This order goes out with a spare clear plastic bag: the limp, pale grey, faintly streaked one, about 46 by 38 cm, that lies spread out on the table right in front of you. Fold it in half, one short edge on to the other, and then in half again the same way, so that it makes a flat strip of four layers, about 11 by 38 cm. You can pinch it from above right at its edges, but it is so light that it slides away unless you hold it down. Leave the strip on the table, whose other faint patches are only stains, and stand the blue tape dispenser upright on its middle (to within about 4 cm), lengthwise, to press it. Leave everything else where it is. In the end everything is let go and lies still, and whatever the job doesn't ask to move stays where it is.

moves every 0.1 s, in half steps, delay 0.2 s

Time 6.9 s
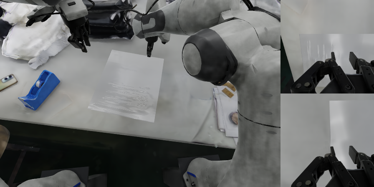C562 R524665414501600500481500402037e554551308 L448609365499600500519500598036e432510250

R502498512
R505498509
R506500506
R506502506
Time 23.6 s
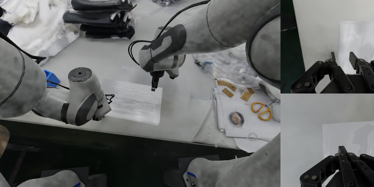C562 R528671348497597474484474405001e563524287 L460672312499600500517500599036e441512253

R503520514 L503502498
R503518510 L503502498
R501512506 L502502499500500500463
R499506503 L499502498500500500463
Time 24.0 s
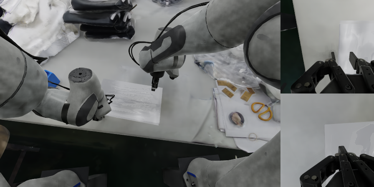C562 R528672349496597476484475404001e563524288 L461673312499600500517500599036e442512254

L497502499500500500467
L497500499500500500477
L500500500500500500487
L500500500500500500491
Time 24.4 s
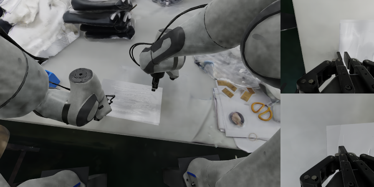C562 R528673349496597476484476404001e563525289 L461673312499600500517500599010e442513254

L500500500500500500491
L500500500500500500491
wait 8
L500482500
L501466502
L502438508
L502412512
L505396520
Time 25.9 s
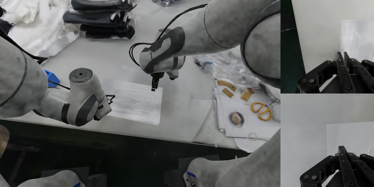C562 R528673349496597476484476404001e563525289 L461672313499600501518499598009e441512253

L505388529
L504392539
L502400547
L501414555
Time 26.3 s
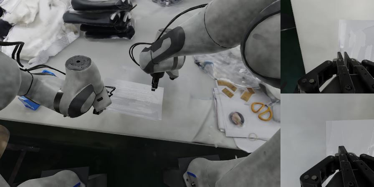C562 R528673349496597476484476404001e563525289 L463661317499600501518499598009e434509245

L501426562
L501442571
L501454578495498503491
L501472587495498503491
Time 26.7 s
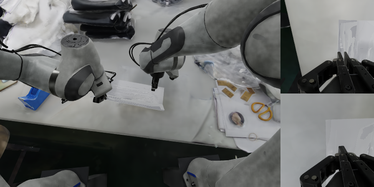C562 R528673349496597476484476404001e563525289 L465648328501600503517497598009e431508242

L502488591493498504491
R504488507 L503508593493500504491
R507478517 L505522594491500505491
R517458530 L506536591491500505491
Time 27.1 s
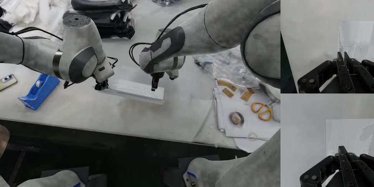C562 R528673349496597476484476404001e563525289 L466643338501600504517496598009e433509245

R526442538 L505546589491498505491
R538432543 L504558583493498504491
R547428542 L502574572491500505491
R556432537 L501590557490500503491
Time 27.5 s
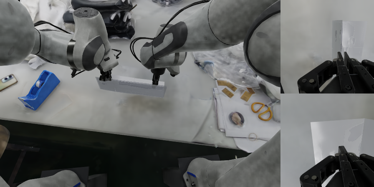C562 R529669353495597476483476405001e564524288 L469646352501600504517496598009e440513256

R559440531500496496499 L499600542490500503491
R551454521500494496499 L499590531491500505491
R544464516500494496499 L500572528
R538472510500494496499 L502550527
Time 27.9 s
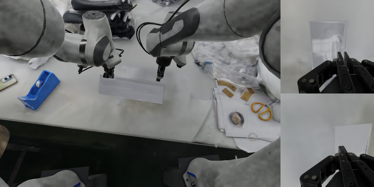C562 R535660359494597477482476405001e567522286 L469656360500600502517498599009e446519267

R534476508500496496499 L501536525
R531480505 L499526522
R525484504 L499520519
R520486502500496496499 L497518515
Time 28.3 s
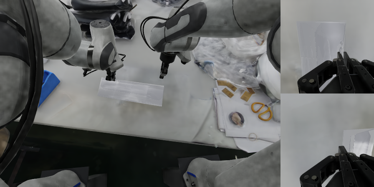C562 R539657361494597477482476405001e569521285 L470665362499600500517500599009e450525273

R516488500500494496499 L499518514
R515490498500494496499 L498518513
R513490499 L498520513
R513490499 L498516513
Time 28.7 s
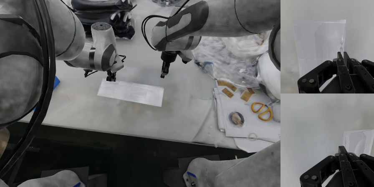C562 R540656362494597477482476405001e569521285 L470668363499600500517500599009e451527276

R512490500 L497510511500498500521
R507492500 L497504511502498499521
R504496500 L499500510501500497521
L498498508499500498518
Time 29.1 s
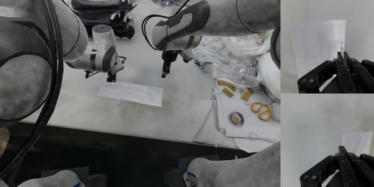C562 R541655362496597476484476404001e569521285 L470671364499600500517500599010e452528277

L497498506500500500508
R497504499 L497498506
hold
hold
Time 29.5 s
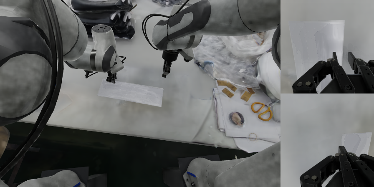C562 R542655362497597476484476404001e569520284 L470670364499600501517500599030e451528277

hold
hold
hold
hold
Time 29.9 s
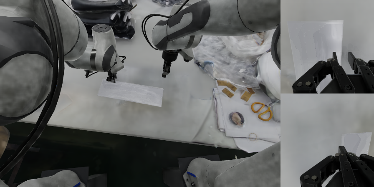C562 R542655362497597476485476404001e569520284 L470671365499600501517499599030e451528278

hold
hold
hold
hold
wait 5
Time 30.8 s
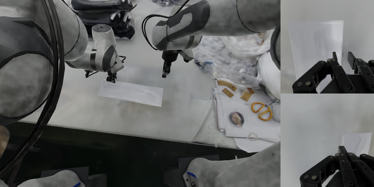C562 R542655362497597476484476404001e569521284 L470671365499600500517500599030e451528278

hold
R500490493504502502499 L500482500
R504480484506502503499 L500466500
R510460465515502505499 L495430499500500500505
R517440444521502509499 L488398495500498500505
R523416423530502513499 L452378484502484499514
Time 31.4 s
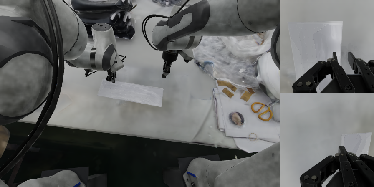C562 R542655361497597477484477404001e569520283 L470669365499600500517500599030e451528277

R528398403534502515499 L417370472502472499510
R530400400534502515499 L378386457502456499516
R531406401531502514499 L357406444500448500509
R528428420525502511499 L343434435499440498515
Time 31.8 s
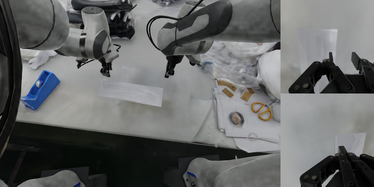C562 R544646355493599489484488402001e573513269 L462654367499600500510500599046e446522270

R523448436519502510499 L342456434501436497508
R516470459513502506499 L343474435502434499512
R512484477510502506499 L344486437502432499507
R509494488507500505499 L347492442502430499512
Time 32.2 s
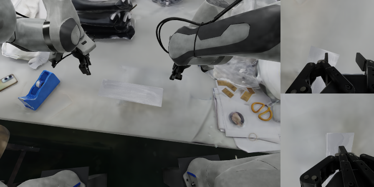C562 R547636345489599499484497401001e578508249 L437644362498600499481501598063e436515262

R506496494505500504499 L349494446503428498506
R505496497 L349496450504426500510
R505494497 L351498454504424500505
R505494497 L357498460507424500509
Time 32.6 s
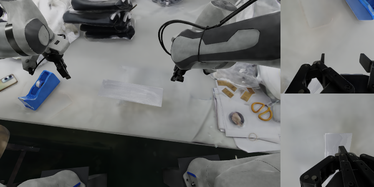C562 R547635343488599501484499401001e579507245 L410644355499600497448502585076e429513258

R504496495 L362500464507424500500
R502496496 L383502473507432500505
L401506480507440500500
L429508492507454500500
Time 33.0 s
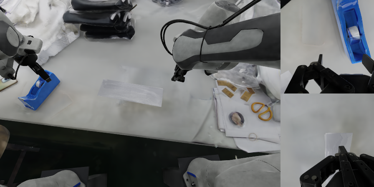C562 R548634343486599502484500401001e579507244 L385643348499600497421501561085e424513257

L448510502505464501500
L472508511505476501500
L486508515505484501500
L496508516505490501500
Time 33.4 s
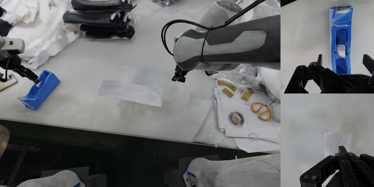C562 R548634342486599503484500401001e579507243 L374643343501600497409502542087e421513257

L497506515504492502500
L497506515504494502500
L499504514505494501500
L500504512505494501500
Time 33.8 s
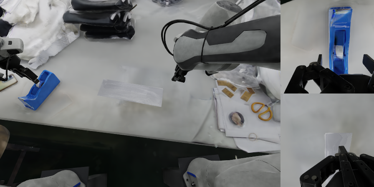C562 R548634342486599503484500401001e579507243 L373644344501600497408502540087e421513258

L501504509
L503504505
L503502501
hold
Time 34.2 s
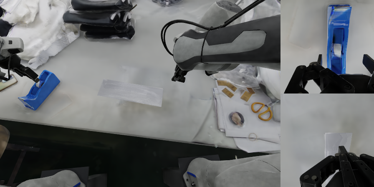C562 R548634342486599503484500401001e579507243 L372644345500600499407500537087e422514259

hold
hold
hold
hold
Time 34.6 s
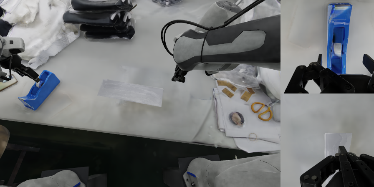C562 R548634342486599502484500401001e579507243 L372644346500600499407500537087e422514259

L503500498
L503500498
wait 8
L501512497500502500500
L500528493500504500500
L500554493
L498574492
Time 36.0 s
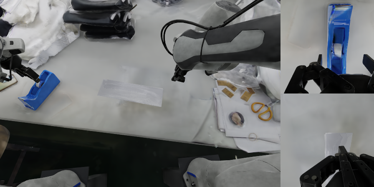C562 R548634343486599502484500401001e579507243 L373645345500600499407500537087e422514260

L495568496
L490568499497504502500
L490562503498504504500
L490556506
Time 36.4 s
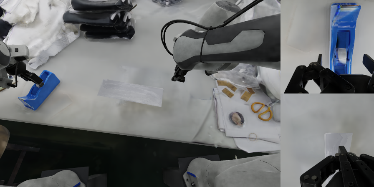C562 R548634343486599502484500401001e579507243 L374652344501600500407501537087e422515263

L491550505
L491540505
L491534505
L491532505
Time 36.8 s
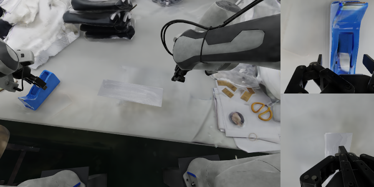C562 R548634343486599502484500401001e579507243 L374659343500600500407500537087e422518267

L491530505
L491532505
L491532505
L492530507
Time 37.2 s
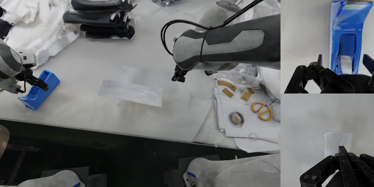C562 R548634343486599502484500401001e579507243 L374662343500600500407500537087e422519270

L491524508498504501493
L491520508498504501493
L491514508498504501495
L491512508
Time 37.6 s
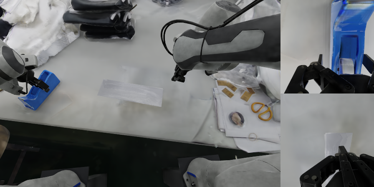C562 R548634343486599502484500401001e579507243 L374664343500600500407500538079e422520271

L492512509
L492512509
L493512508
L494510506
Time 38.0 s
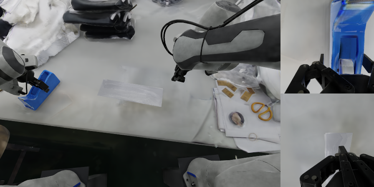C562 R548634343486599502484500401001e579507243 L373665343500600500408500538079e422520272

L496506505
hold
L500498500499500498460
L502496499499500498460
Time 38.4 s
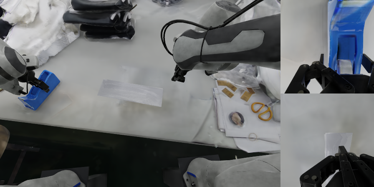C562 R548634343486599502484500401001e579507243 L372666344499600499408499539079e422521274

L503496498499500498460
L504498495499500498460
L507498496499500498460
L507498496499500498460
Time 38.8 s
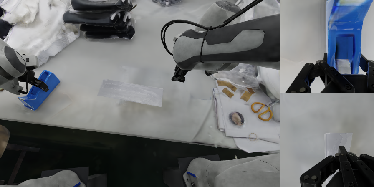C562 R548634343486599502484500401001e579507243 L372666345499600500408499539067e422522274

L507498496
L507498496
L507498496
L507498496
L507498496
L507498496
L507498496
L507498496
L507498496
L507498496
L507498496
L507498496
L507498496
L507498496
L507498496
L507498496
L507498496
L507480496
L509464495
L526434497
L544404496499504498490
L582384499502510499490
L612370503506516499490
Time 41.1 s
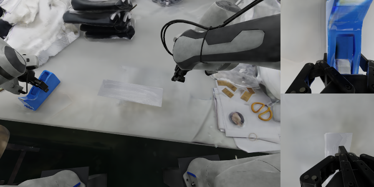C562 R548634343486599502484500401001e579507243 L373666344499600498408500540067e422521273

L645390500507524496490
L662416493507532496490
L669440489505540497490
L669454489503548498490
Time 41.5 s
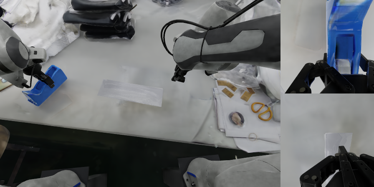C562 R548634343486599502484500401001e579507243 L388655346499600497414500550067e425516264

L666460492504554500490
L663458499506558499490
L659458504508564498490
L655456506508568498490
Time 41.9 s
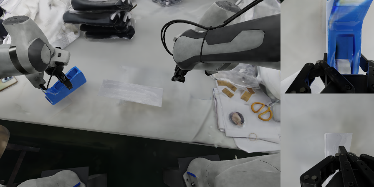C562 R548634343486599502484500401001e579507243 L415654344499600496429502570067e429513258

L654456507509570499490
L654456507509570499490
L654454511508566498490
L654454515508564498490
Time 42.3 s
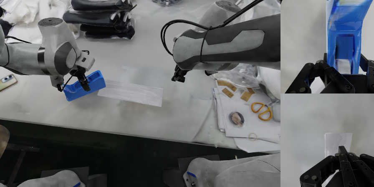C562 R548634343486599502484500401001e579507243 L440654344499600496457503590067e434513256

L655456522508560498490
L656460523507556500490
L652470524505548501490
L650478525505542501490
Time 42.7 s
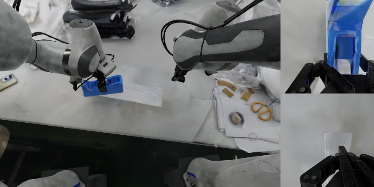C562 R548634343486599502484500401001e579507243 L465653343500600498489502599067e439513256

L632492526504534502490
L617502527504526502490
L586502529504518502490
L563496529504514502490
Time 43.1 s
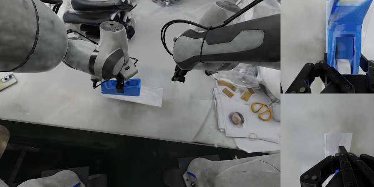C562 R548634343486599502484500401001e579507243 L488654342500600499509501600067e445516259

L536484530504508502490
L517474530505504501490
L506466527506504503490
L504462523506502503490
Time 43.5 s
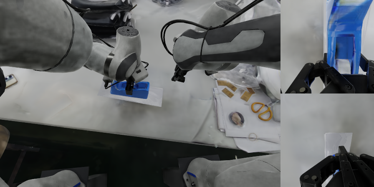C562 R548634343486599502484500401001e579507243 L497659343500600497515503599067e450519264

L502462520505502501490
L502462520505502501490
L500466516
L498472508
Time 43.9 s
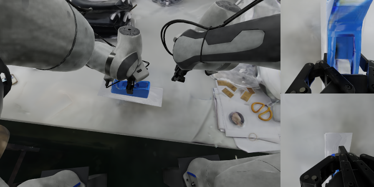C562 R548634343486599502484500401001e579507243 L498658344500600498516502599067e451520265

L496480500
L496488493
L498496492
L498502492
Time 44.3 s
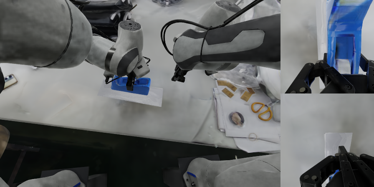C562 R548634343486599502484500401001e579507243 L498654347499600500518500598067e450519264

L498504492
L497504495
L498502497
hold
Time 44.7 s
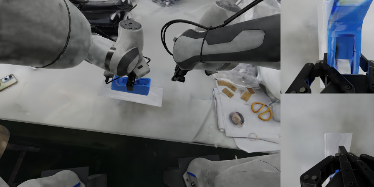C562 R548634343486599502484500401001e579507243 L498654346499600500517501599067e450519263

hold
L502498503
L502500503
L502502503
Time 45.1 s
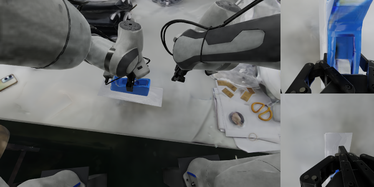C562 R548634343486599502484500401001e579507243 L498654345499600499517501599067e450518263

L502502503
L502502503
L502502503
hold
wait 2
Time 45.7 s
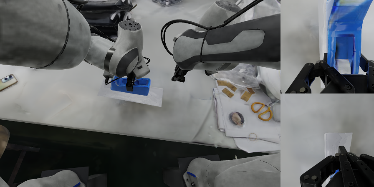C562 R548634343486599502484500401001e579507243 L498654346499600500517500599067e450518263

L499514503
L499526503
L499540503
L500548504
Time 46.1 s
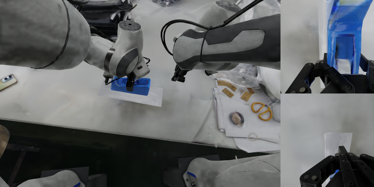C562 R548634343486599502484500401001e579507243 L498654346499600500517500599067e450518263

L501550506
L501542506
L504536507
L504532507
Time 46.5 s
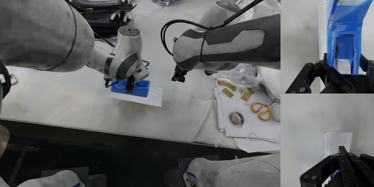C562 R548634343486599502484500401001e579507243 L497659345499600501517500599067e451520265

L504530507
L504530507
L504530507
L504528507
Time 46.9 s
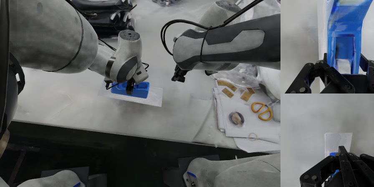C562 R548634343486599502484500401001e579507243 L497662345499600501517499599067e452521266

L506522506
L506518506
L506514506
L506512506
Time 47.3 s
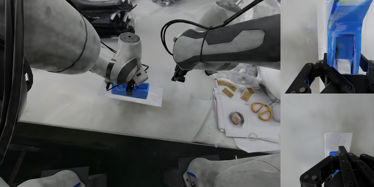C562 R548634343486599502484500401001e579507243 L497664345499600501517499599067e453522268

L506512506
L506512506
L506510506
L506508506
L506506506
L505504504
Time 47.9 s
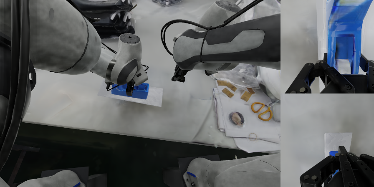C562 R548634343486599502484500401001e579507243 L497665345499600501517500599067e453522268

L503504501
L499504498
L498504497
L498504497
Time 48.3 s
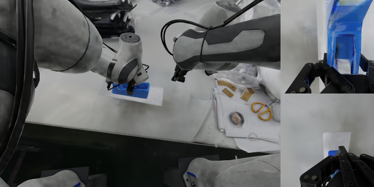C562 R548634343486599502484500401001e579507243 L498665347499600501517499599067e454523269

L498504497
L498504497
L498502497
L498502497
L498502497
L498502497498500501520
L498502497498500501520
L500502496498500501520
L496504493498500501513
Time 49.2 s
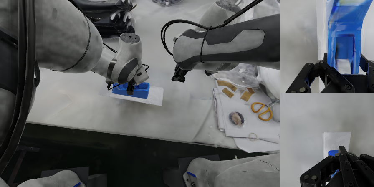C562 R548634343486599502484500401001e579507243 L498665347500600501517499599070e454523269

L494506490
L494508490
L495506491
L496506493
